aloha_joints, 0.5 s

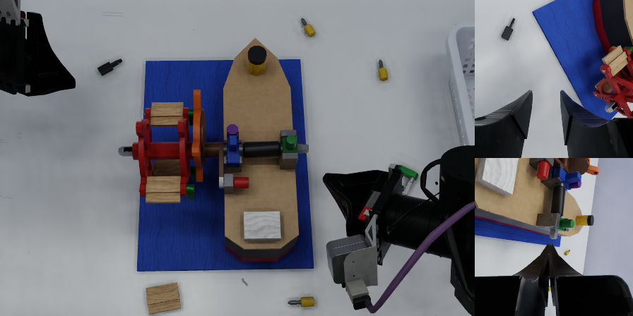R joints 20 57 29 -5 -43 -89, 256 -114 149, 33 85 -40, 54 18 83, 0. L joints 6 102 78 -36 41 15, 408 246 136, 45 -61 -65, -45 -79 42, 30. Camera 4 4 860, 37 0 -93, 2 -100 1
[0.113, 1.776, 1.370, -0.632, 0.713, 0.253, 0.36, 0.355, 0.994, 0.506, -0.096, -0.753, -1.548, 0.00]

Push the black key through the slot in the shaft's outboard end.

[0.067, 1.908, 1.506, -0.666, 0.660, 0.631, 0.36, 0.355, 0.994, 0.506, -0.096, -0.753, -1.548, 0.00]
